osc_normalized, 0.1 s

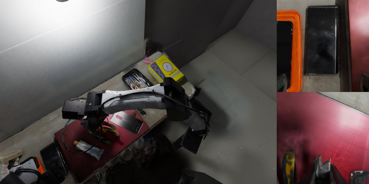R 425 -71 101, 27 4 -96, 4 -100 -4, 18. L 441 188 119, 47 -19 -86, -38 -92 0, 85. Camera 152 3 759, 25 -41 -88, -86 -52 0

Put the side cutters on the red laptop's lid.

[0.003, 0.003, -0.012, 0.000, 0.000, 0.000, 0.92, 0.000, 0.000, 0.000, 0.000, 0.000, 0.000, -0.73]
